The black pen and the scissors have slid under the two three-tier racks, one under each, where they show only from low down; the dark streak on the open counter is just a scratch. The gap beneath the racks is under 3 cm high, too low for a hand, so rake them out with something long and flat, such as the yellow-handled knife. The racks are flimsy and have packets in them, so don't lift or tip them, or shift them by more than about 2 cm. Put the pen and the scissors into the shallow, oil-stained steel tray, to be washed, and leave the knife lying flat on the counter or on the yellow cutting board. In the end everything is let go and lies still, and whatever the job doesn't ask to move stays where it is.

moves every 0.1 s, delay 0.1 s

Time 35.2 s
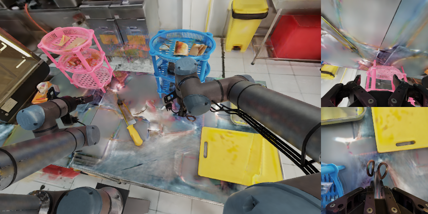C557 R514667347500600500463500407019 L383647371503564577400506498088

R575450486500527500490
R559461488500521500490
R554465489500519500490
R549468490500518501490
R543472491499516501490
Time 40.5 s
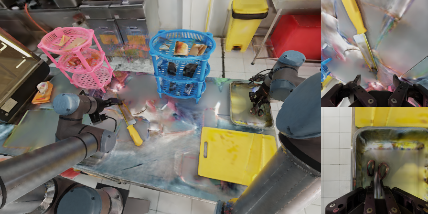C557 R612685364500600500403500523019 L415664364507585552405521478088

L555528454482485504500
L547524454485485507500
L540519456488486509500
L532515459491487510500
L525511464494489510500
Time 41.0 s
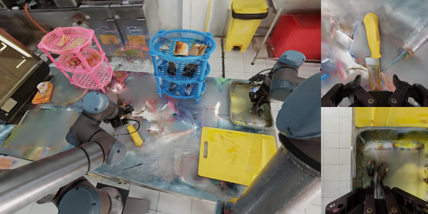C557 R612685364500600500403500523019 L432672350496594535409511460088

L519508469496491509500
L514506476498493508500
L509504482499495506500
L505502489500497504500
L503501493
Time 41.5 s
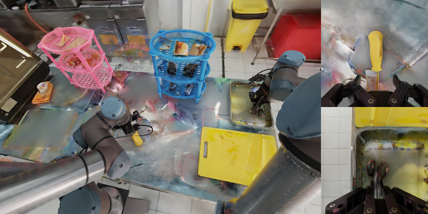C557 R612685364500600500403500523019 L438674341485594530412501452088

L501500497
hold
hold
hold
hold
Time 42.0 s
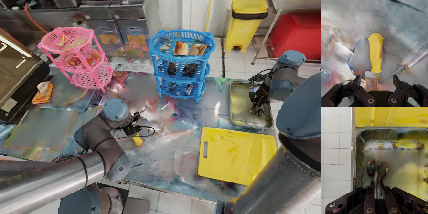C557 R612685364500600500403500523018 L438674340483594530413500451088

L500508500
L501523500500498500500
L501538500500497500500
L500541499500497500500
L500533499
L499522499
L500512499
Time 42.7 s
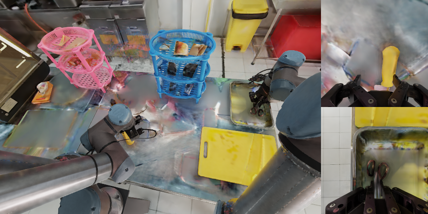C557 R612685364500600500403500523018 L438683340482594530414500449088

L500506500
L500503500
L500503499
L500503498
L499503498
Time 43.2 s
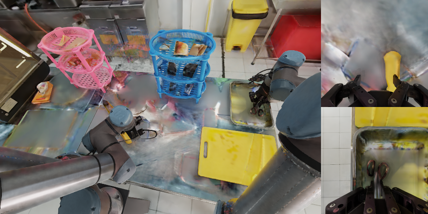C557 R612685364500600500403500523018 L438685341482594530414500449088

L499503498
L499492498
L498482498
L493479498499498500500
L490477501500497499500
L485481502499495499500
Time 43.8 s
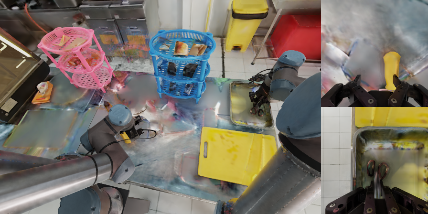C557 R612685364500600500403500523018 L437682340482594529414499448088

L483484502499495499500
L482486502499495499500
L483488501500495500500
L485490501500495500500
L486491501500496500500
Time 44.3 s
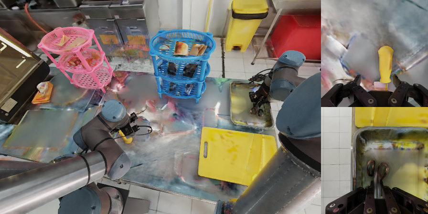C557 R612685364500600500403500523018 L433678340481594528417500444088

L487492502500496500500
L488493502500496499500
L489494502500497499500
L490494501500497499500
L491495501
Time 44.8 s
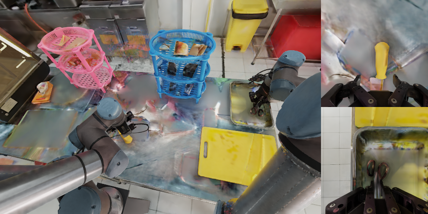C557 R612685364500600500403500523018 L429676340480594527419500441088

L492495501500497500500
L492496501
L493496501
L494496502
L494497502500498500500
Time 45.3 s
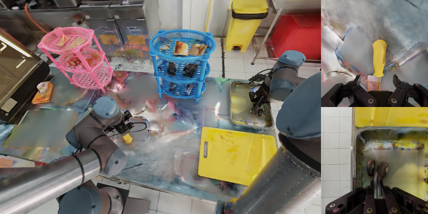C557 R612685364500600500403500523018 L426675340479594526421499439088

L495497502
L495497501
L496497501
L496497501500499500500
L496497501
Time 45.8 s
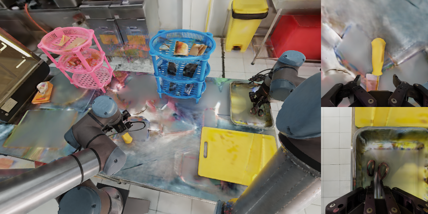C557 R612685364500600500403500523018 L424674340479594526422499438088

L496497501500498499500
L496497502
L497497502
L497498501
L497498501
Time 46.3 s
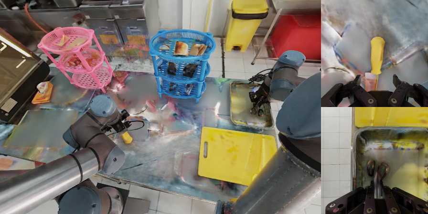C557 R612685364500600500403500523018 L423673341479594525423500436088

L497498501
L497498501
L498498501
L499498501
hold
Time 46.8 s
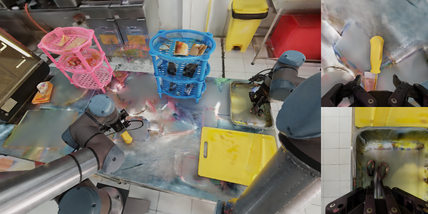C557 R612685364500600500403500523018 L422673341479594525423500436088

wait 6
L500509501
L500528503500501501500
L499545504501503501500
L497550502501503501500
L496540501501503501500
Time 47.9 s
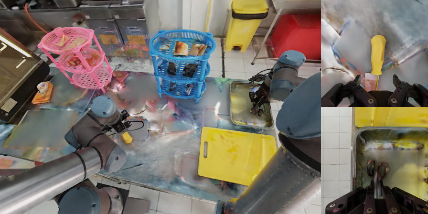C557 R612685364500600500403500523018 L423677342479594526422500437088

L497526500
L497515499
L498508499
L498504499
L499502499
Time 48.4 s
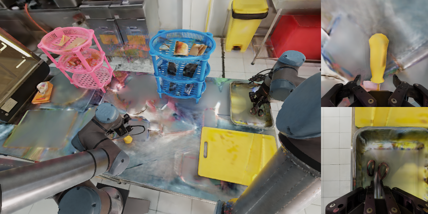C557 R612685364500600500403500523018 L422685342479594527421500439088

L499501499
hold
hold
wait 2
R500499500500500500526 L500500500500500500460
R500499500500500500526 L500499500500500500460
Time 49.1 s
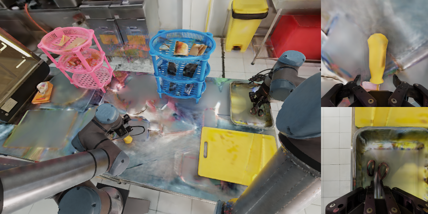C557 R612685364500600500403500523018 L422686342479594527421500439088

R500499500500500500526 L500499500500500500460
R500499500500500500526
R500499500500500500521 L501500500500500500460
L501500501500500500460
L501500501500500500460
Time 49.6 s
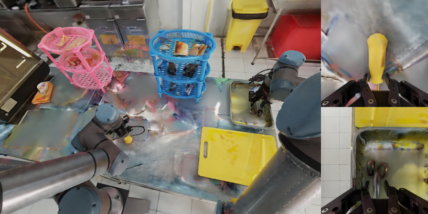C557 R612685364500600499403500523044 L422686342479594527421500439049

L501500501500500500460
L500500501500500500460
L500500500500500500460
R500489501 L498488500500500500460
R500478501 L496477499500500500460
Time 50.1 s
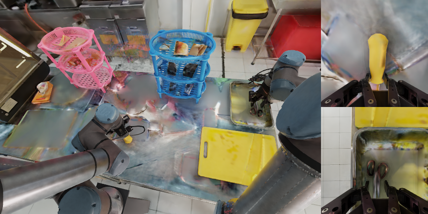C557 R612685364500600500403500523044 L422686342479594527421500439042

R506463495 L481465498500505500490
R511451490 L465457497500511500490
R520446481 L451454496500516500490
R528444474 L441452496501519500490
R533444468 L436452495501520500490
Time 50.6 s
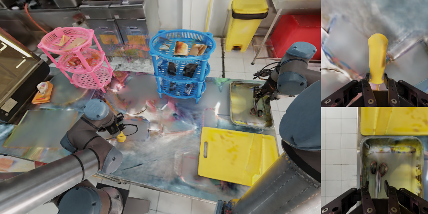C557 R615674362500600500403500523044 L415676342481594528417500445042

R536445465 L433453495501521500490
R538446463 L432453494501521500490
R539446463 L431453494501521500490
R539447462 L431453494501521500490
R539447462 L431453494501521500490
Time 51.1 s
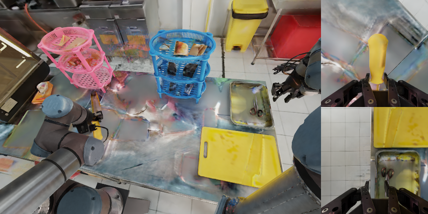C557 R625657352500600500403500523044 L395662341488594532407500464042

R536451465 L437457495501520500490
R533456469 L442460495501518500490
R527464474 L453468496501515500490
R522471479 L461474496501512500490
R515480486 L474482497501508500490
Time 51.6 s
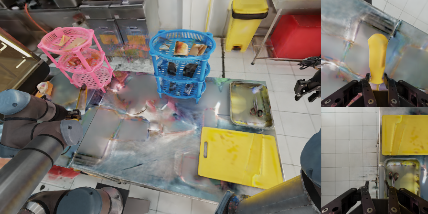C557 R635643342500600500403500523044 L377649340494594534401500483042

R509488491 L483489498501505500490
R505493495 L491494499
R503497497 L495497499
R502499498 L498498499
hold
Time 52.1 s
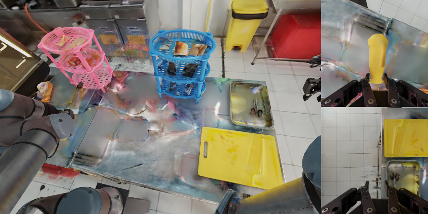C557 R638639339500600500403500523044 L372646339496593535401500489042

hold
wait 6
L498503501
L492510504499503500490
L483521506498506500490
L471533508498511500490
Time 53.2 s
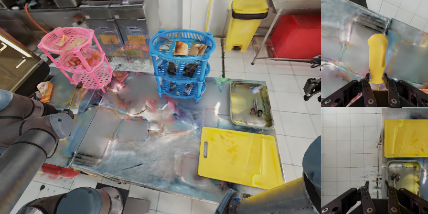C557 R639638339500600500403500523044 L371646340497593535401501489042

L460545509499515500490
L450556507500518500490
L443565503501519499490
L440571497502520499490
L440573490503519499490
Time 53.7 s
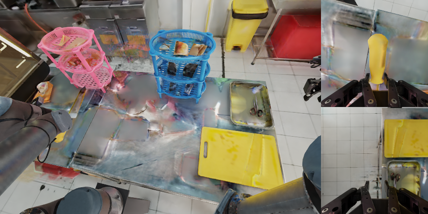C557 R639639339500600500403500523044 L359660342502594534400501505042

L445569486504518500490
L453561484504515500490
L465546485504512500490
L477531489503508500490
L487518493502504500490
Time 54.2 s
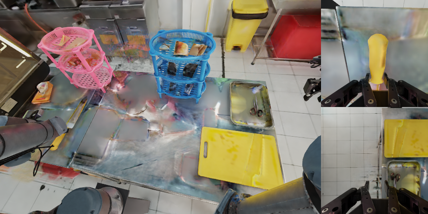C557 R639639339500600500403500523044 L344679339509593537402501522042

L493510496
L496505498
L498503499
hold
hold
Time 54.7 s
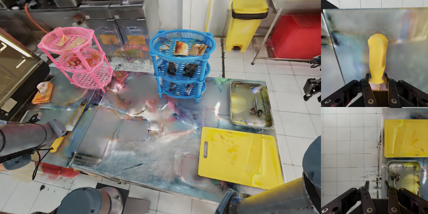C557 R639639339500600500403500523044 L341682338510592538403500524042

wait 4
L500499512500501500490
L499497542499504501490
L501496583498507501490
L509495623496510501490
L510496607497508501490
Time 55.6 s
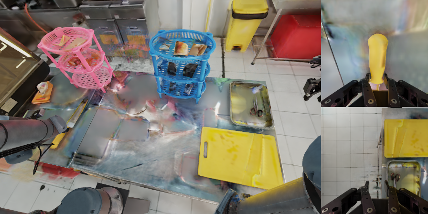C557 R639639339500600500403500523044 L341682346510592537404500527042

L520497621496509501490
L528498619497509501490
L529499604497508501490
L524499576498506501490
L516500548499503501490
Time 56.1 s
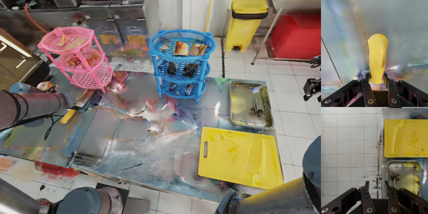C557 R639639339500600500403500523044 L347681381513594533407500536042

L510500526
L505500513
L503500506
L502500503
hold
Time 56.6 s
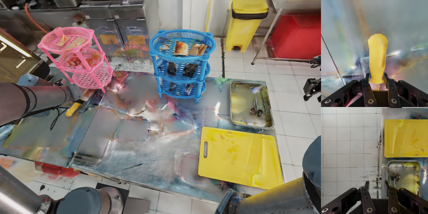C557 R639639339500600500403500523044 L350681390513594532407500538042

hold
hold
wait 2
L499497500496500501490
L500491501489500504490
L500487502486500505490
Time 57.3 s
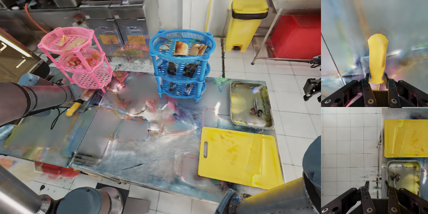C557 R639639339500600500403500523044 L351681390512594531407500537042

L500487502488500505490
L500490501492500503490
L500493500495500502490
L500496500
L500497500
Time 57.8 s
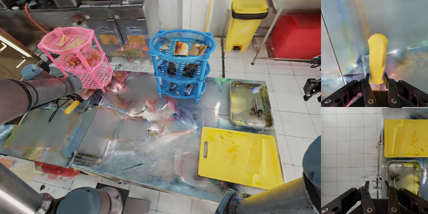C557 R639639339500600500403500523044 L351679391509598520407500537042

L500498501
L500498501
hold
hold
hold
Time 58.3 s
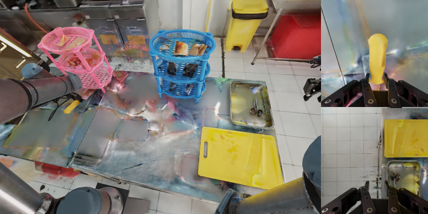C557 R639639339500600500403500523044 L351678391508598519407500537042

hold
L491498490499500501490
L469492464494500504490
L441484427486499508490
L418475387478499510490
L431478400481499509490
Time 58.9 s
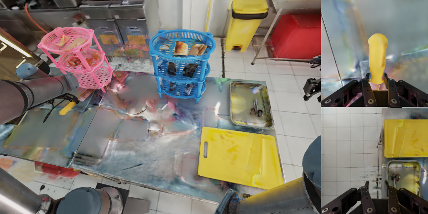C557 R639639339500600500403500523044 L344676384505599515407499537042

L429472382477500508490
L451479412483500505490
L453477405482501505490
L463480418484501503490
L474485438488501502490
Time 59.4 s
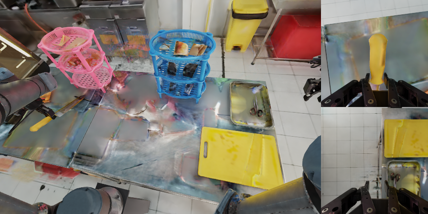C557 R639639339500600500403500523044 L324668354496600495407498537042

L484490458492500501490
L492495476496500501490
L496498487
L498500492
L499501495
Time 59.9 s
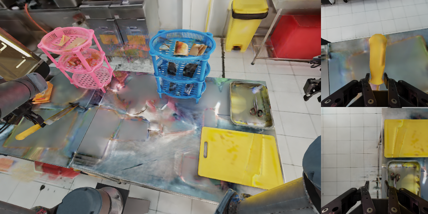C557 R639639339500600500403500523044 L319665342494599487407500538042

L500501497
L500501498
hold
hold
hold
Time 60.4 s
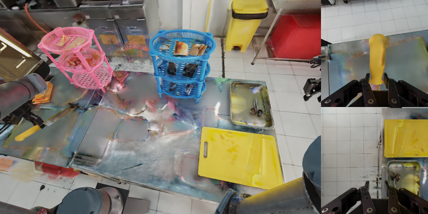C557 R639639339500600500403500523044 L319665341494599487407500538042

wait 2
L500490501
L501481500
L504468492501496500490
L508457484502492500490
L510456477502490501490
L511458473503488501490
L510465475503489501490
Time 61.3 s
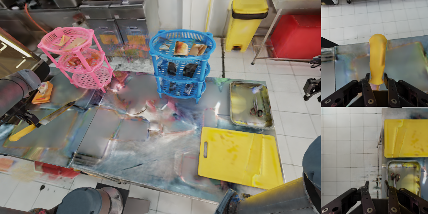C557 R639639339500600500403500523044 L320656338495599488406499533042

L510472477502490501490
L507481484502493500490
L504488490501496500490
L502494495
L501497497
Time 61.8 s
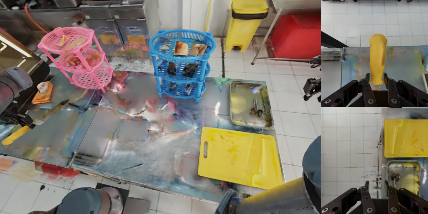C557 R639639339500600500403500523044 L322648332495599489403498525042

L501499499
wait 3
L501501500500499500490
L502503501500497501490
L505507503501494502490
L509512505502490503490
L513517507503486504490
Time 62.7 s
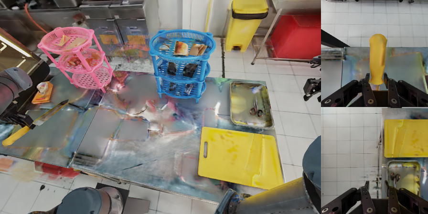C557 R639639339500600500403500523044 L323649331495599489402497522042

L517522508504482504490
L520526509504479505490
L524529509505475505490
L527532509506472506490
L529534508507470506490
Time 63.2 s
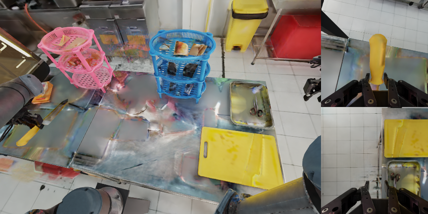C557 R639639339500600500403500523044 L328655333492599492400493502042

L532536507508468506490
L533537505509466505490
L535537503509465505490
L536537500510464504490
L536536498510464504490
